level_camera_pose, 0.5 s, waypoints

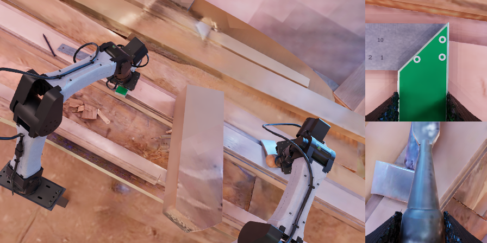R 541 703 214, 42 90 13, 15 7 -99, 38. L -11 822 507, 12 95 28, 95 -2 -32, 41. Camera 932, 23 89 40, 97 -25 0
R635676304542590513515507401038 L497706377512595528595498468041

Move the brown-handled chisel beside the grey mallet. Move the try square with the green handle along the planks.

R659674297556583502485513402000 L497706377512595528595498468000
